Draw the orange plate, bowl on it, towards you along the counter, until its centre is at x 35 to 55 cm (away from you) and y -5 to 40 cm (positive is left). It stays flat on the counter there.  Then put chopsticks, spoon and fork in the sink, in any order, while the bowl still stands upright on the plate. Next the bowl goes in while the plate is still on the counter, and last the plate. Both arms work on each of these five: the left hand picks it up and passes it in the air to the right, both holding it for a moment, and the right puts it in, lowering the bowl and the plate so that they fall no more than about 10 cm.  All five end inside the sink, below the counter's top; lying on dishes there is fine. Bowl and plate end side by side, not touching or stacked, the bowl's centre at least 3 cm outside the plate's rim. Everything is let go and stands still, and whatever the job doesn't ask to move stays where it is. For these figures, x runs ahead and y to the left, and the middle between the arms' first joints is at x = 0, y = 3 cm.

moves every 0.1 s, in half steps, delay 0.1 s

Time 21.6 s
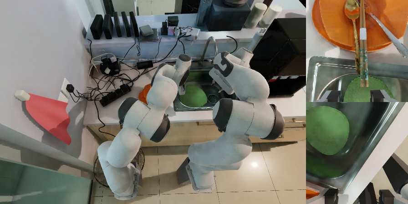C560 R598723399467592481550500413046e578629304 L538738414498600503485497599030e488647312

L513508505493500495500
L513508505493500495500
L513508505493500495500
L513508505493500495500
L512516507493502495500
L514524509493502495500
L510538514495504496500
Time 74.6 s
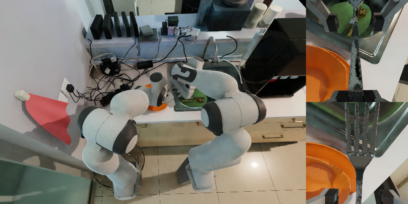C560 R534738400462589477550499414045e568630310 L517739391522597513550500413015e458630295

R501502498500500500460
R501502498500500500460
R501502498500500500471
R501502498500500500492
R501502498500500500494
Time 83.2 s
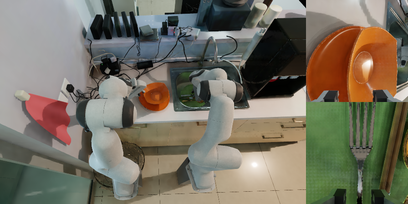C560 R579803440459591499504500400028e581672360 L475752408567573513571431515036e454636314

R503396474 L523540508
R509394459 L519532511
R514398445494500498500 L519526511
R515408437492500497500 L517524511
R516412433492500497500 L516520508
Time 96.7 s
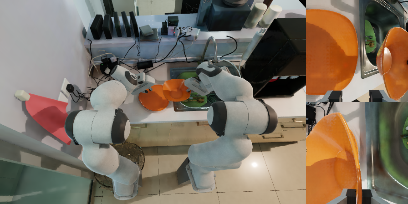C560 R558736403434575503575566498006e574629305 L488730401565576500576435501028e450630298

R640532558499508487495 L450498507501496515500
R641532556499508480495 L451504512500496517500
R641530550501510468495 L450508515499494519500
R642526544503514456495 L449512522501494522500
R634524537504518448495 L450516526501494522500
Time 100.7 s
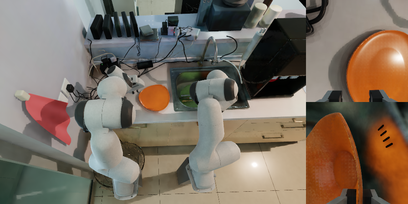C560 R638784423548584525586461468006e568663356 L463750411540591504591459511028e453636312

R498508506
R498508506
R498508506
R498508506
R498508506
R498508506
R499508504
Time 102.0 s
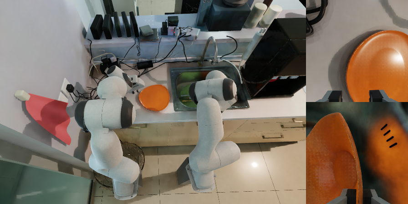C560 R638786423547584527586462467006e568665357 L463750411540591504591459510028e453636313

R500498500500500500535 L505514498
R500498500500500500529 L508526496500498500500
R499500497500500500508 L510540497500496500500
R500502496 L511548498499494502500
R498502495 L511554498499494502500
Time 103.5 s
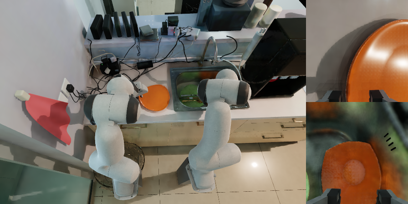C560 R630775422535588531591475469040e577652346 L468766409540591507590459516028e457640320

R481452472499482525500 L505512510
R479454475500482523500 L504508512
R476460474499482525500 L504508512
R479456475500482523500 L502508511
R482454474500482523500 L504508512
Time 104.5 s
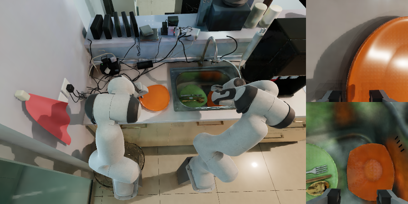C560 R627765419502593538598506479040e607644322 L468768409540591507590460516028e458641321

R485468477499480519500 L503504514
R490482481500484513500 L501504513
R487488484500484513500 L501504513
R481488487501484515500 L501504513
R479484488500482517500 L503504514
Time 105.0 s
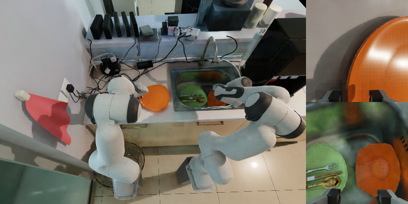C560 R626760418491592538597516484040e614643313 L468768409540591507590460516028e458641321

R483486489501482513500 L503504514
R489490490502484507500 L504504512
R492494493500486504500 L503504510
R490496492499488502500 L501502509
R489494494497488501500 L502502507
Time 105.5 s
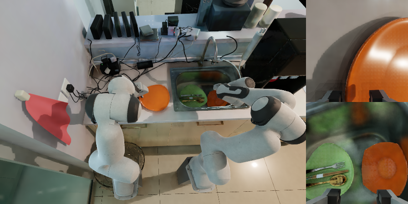C560 R624759417484591539596523487040e618645309 L469768410540591507590460515028e458641322

R492492493498488499500 L500500506
R492492493498488499500
R494492493498490499500
R494492493498490499500
R496492492498490499500
R495492492498488499500
R495492492498488499500
R495492492498488499500
R496492492499488497500
R496494492499488497500
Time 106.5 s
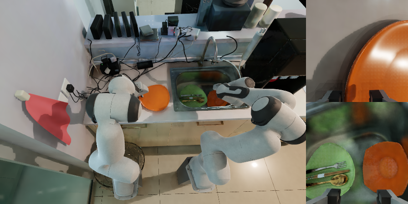C560 R624759417483591539596524487040e618645308 L469768411540591507590460515028e458642323

R498494495500492500500
R496496494498492499500
R496496494498494499500
R496496494498492499500
R496496494500494500500
R496496494500494500500
R498496495500494500500
R496496494500494500500
R496496494500492500500
R495496496500492500500
R495496496498492499500
R496498494498494499500 L501502498
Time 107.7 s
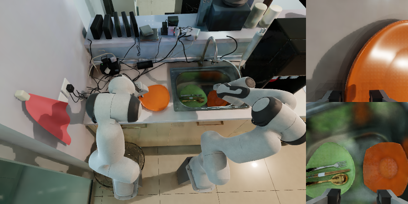C560 R624758417482591539597524489040e618645308 L469769411540591507590459515028e458642323

R496498494498494499500 L501504498
R495498496500494500500 L503504499
R495498496500494500500 L503506499
R495498496500494500500 L504508500
R495498496500494500500 L504508500
R495498496500494500500 L506508502
R498498495498494499500 L506508502
R498498495 L508508503
R500500496 L508508503
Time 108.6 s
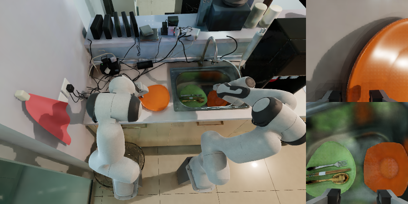C560 R623758416482591538597523491040e618645308 L469770411540592506590460515028e458642323

L508508503
L508508503
L508508503
L506508502
L506508502
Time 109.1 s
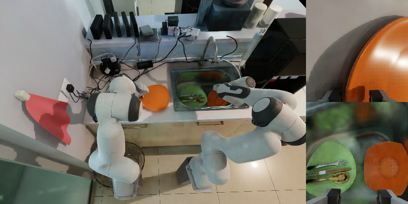C560 R623758416482591538597523491040e618645307 L469771411540592506590460515028e459643324

L505508504
L508510503
L508510503
L508512503
L508512503
L500500500500500500500
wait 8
R491492495500500506522 L500500500500500500472
R483486489497500514522 L500500500500500500472
R468474477494498528513 L501502498500500500480
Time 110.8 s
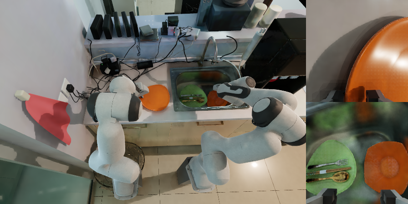C560 R623758416480591537597524491056e619645306 L469770411541591506590459516021e458643324

R455466471494498538500 L499504497499500502480
R449462466493498547500 L501498496502500501480
R445460465496498552500 L503492497503500499490
R440460465495498554500 L507482498503500491490
R435462468497498554500 L511474498506500485490
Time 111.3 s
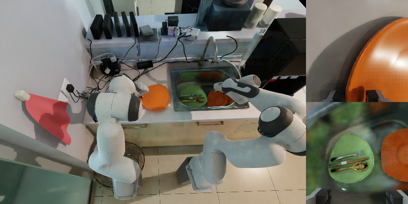C560 R615750410461587530589544490061e621645297 L470770411541591506590458515021e458643324

R429464467497498554500 L514462497507498475490
R423466467497498554500 L514454497507498469481
R416472467498496552500 L517446495508498462483
R414476468498496551500 L518440496509500459485
R411484469498496546500 L520436497511500453487
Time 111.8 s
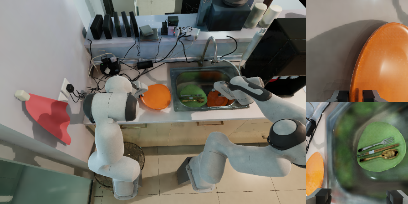C560 R604743404436572525573568490061e628650287 L472765412556582508581443514013e455642323

R409488470499496544500 L522434498512498451489
R408494472500496540500 L531440492508504456490
R407498474501496539500 L538446489506508462492
R407500474501496537500 L552446485505514463492
R407500474501496537500 L561444484505518463493
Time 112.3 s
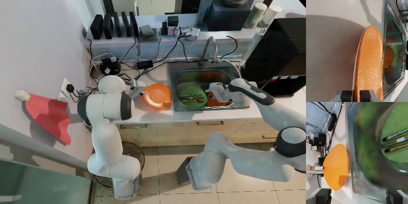C560 R589741399420556521556583492061e635657283 L476757412577563509562423510008e450641322

R406502476502496535500 L566444484503518463493
R405502480500496534500 L563444485503520463493
R404506482500496534500 L561448486503518463493
R403510485500496534500 L560450488504518461493
R407516491500498530500 L556456493502516465493
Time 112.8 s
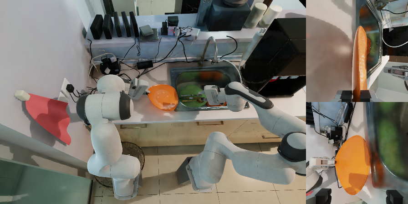C560 R574739394410540517540592495061e640665281 L488748408589545498545411502008e449641323

R412520495497500525500 L551462495502516467493
R421522501498502518500 L541470498502512473493
R428524503497502514500 L533474502500510477493
R438526505497502509500 L525480503501506481493
R444528507495502507500 L518482502501504485493
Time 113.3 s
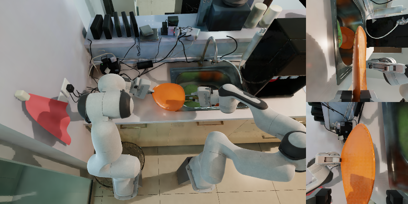C560 R561740393406529515529596497061e645672285 L496743406595530489530404498008e449643325

R449530507496504505500 L512486502502502490493
R450530507496504505500 L508488503501500492493
R450530507496504505500 L506488502501500492493
R450530507496504505500 L506488502500500494493
R453528506496504505500 L506490502500500494493
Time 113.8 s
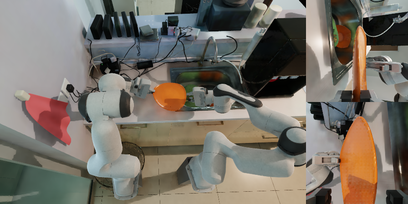C560 R553741394405529516529596497061e646675291 L497742406596527488527404497008e449644326

R456528505494504504500 L506490502500498494493
R461526503494502504500 L506490502500498494493
R467526503495502502500 L506490502
R474524501495504502500 L506490502
R478524502497504503500 L506490502
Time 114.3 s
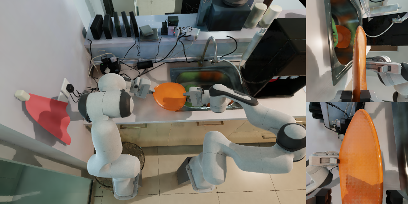C560 R548743395405528515528596497061e647677295 L497742406596526488526404497008e449644327

R481522499497504503500 L504492500
R483522500496504505500 L503496499
R484520498494504504500 L502498501
R484520498494504504500
R484520498495504502500
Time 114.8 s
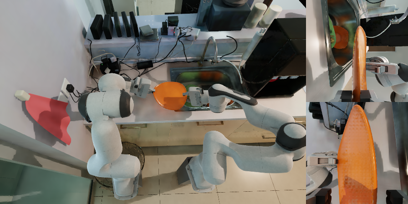C560 R548743395405528516528596497061e647677296 L498741406596524489524403497008e449644327

R485520499495504502500
R484520498495504502500
R484520498495502502500
R484520498495502502500
R484520498495502502500
R484520498495502502500
R485520499495502502500
R485518499
R490512498
R494508500
R497506501
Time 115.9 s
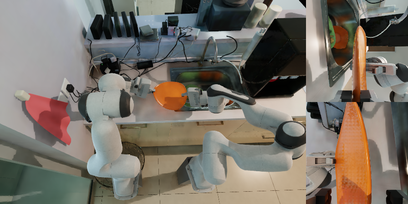C560 R546745395405528515528596496061e647678298 L498741406596524489524403497008e449644327

R498506499
R498504499
R498504499
R498504499
R500508504499504502460
R503512510499504502460
R502514511499502502460
R501512509499500502475
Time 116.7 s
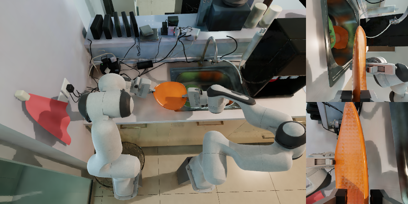C560 R546746395405528516527596495018e647679298 L498741406596524489524403497008e449644327

R501508509499500502491
R501506509500500500491
R501506509501500498491
R501506509
R501506509
R501506509
R501506509
R501506509
R502506507
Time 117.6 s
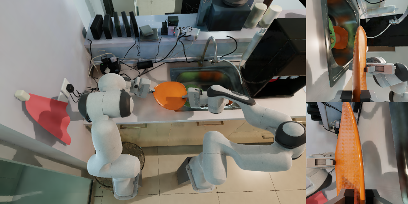C560 R546746396405527516526596495010e648680298 L497741407596524489524403497008e449644327

R502506507 L501500496
R502506505 L504500495
R503506503 L504500495
R503504503 L504500495
R503504503 L504500495
R504504501 L504500495497502501538
R504504501 L504500495497502501538
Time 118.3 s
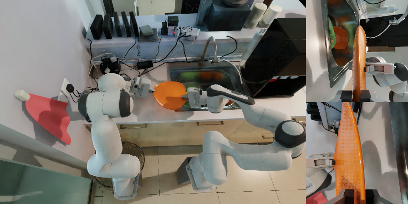C560 R546746396405527516527596495010e648680299 L497741407596524489524403497010e449644327

R504504501 L504500495497502501533
L499502497499500502512
L496502499
L496502499
L496502499
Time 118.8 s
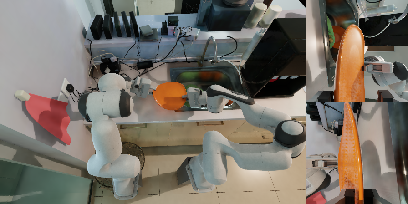C560 R546747397405527516527596495009e648680300 L498740406597523488523403497046e449644327

L496502499
L496502499
L487500500
L480498501
L463494503
L447490504
R519498505498502499492 L435480504499500504500
R537498509499504497492 L427474501499502508500
R573496523498506495493 L426460492501504520500
R604496530496508492493 L429448484504504529500
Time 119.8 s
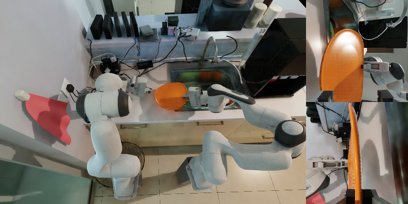C560 R549747399406528519527596495007e647680299 L490738408597523490523403498046e447643325

R627496532495508490493 L432432477505504538500
R638498532493508489493 L435424474505502544500
R636498531492508486493 L441430470507502545500
R632500530492508486493 L447440465506500543500
R625504536490508486493 L455458466506500536500
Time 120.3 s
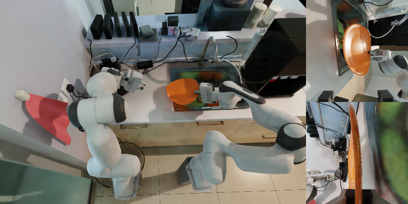C560 R572747407409532527531595492007e646675294 L480726407590542489542409495046e445637315

R622508539490508486493 L462472469503500531500
R608526553489512483493 L471488474504500525500
R595542565488516481493 L476496478503500520500
R561566578487520478493 L483506483501500515500
R534584587486522475493 L487510484501500513500
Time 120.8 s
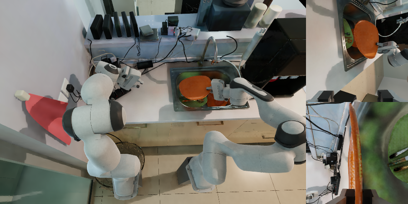C560 R595750417416541536538591484007e644672296 L475718405584553490552415494046e445633306

R512598577487518478493 L488512485500500511500
R501606562489512483493 L488512485500500511500
R500604540493506491493 L488510487500502511500
R501602526 L488508487502502511500
R503584516 L488508487502502511500
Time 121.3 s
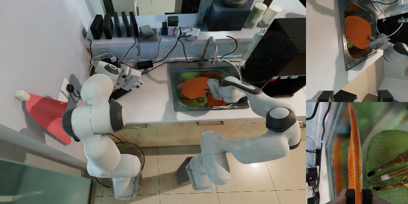C560 R598768428427555541547584473007e643675311 L475719404584554490553416494046e445632305

R500570511504500506493 L488508487503500510500
R498552510506500507493 L489508490503500510500
R497538509507500505493 L489508490501500509500
R497526509505498504493 L490506488501500509500
R495518509 L490506488501500509500
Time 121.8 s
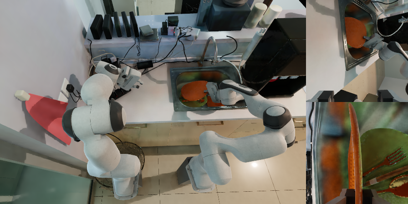C560 R598779429427554542546584471007e644682316 L475719404584554490554416494046e445632305

R495512509 L490506488501500509500
R493508508 L490506488501500509500
R493506506 L490506488503500510500
R494506504 L490506488501500509500
R494506504 L493504491
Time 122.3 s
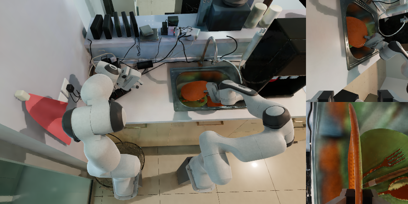C560 R598780430427554542546584471007e644683316 L474719404583556490555417494046e445632305

R494506504 L495502492
R495506502 L496504494
R495506502 L495504496
R497504503 L497504497
R497504503 L497504497
R497504503 L497504497
R495504502 L495504496
R495504502 L495504496
R495504502 L497502497
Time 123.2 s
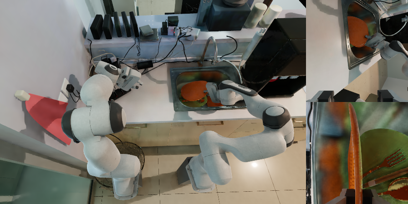C560 R598781430427554542546584472007e645684316 L474719403582557490556418494046e445632304

R497502503 L499500497
R497502503 L499500497
hold
hold
hold
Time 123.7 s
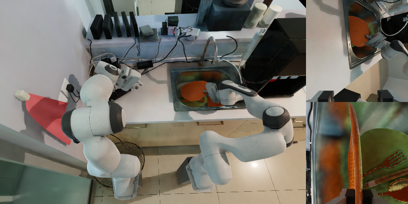C560 R598781430426553542546585473007e645685316 L473720403581557490557418494046e445632304

hold
hold
hold
hold
hold
